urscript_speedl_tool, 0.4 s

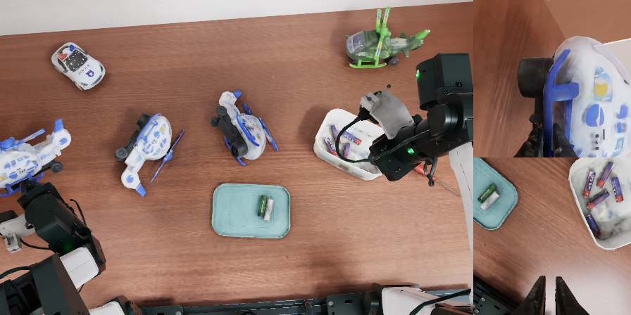R 242 647 222, -21 97 13, 81 10 58, 6. L -437 789 204, -74 30 60, -5 -91 40, 5. Camera 900, 0 95 32, 100 0 0

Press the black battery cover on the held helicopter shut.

speedl(in_tool([0.000, 0.000, 0.000, 0.00, 0.00, 0.00]), a=5) # right
rq_move(240) # right
speedl(in_tool([0.026, -0.053, 0.027, 0.18, 0.20, -0.30]), a=5) # left
rq_move(255) # left
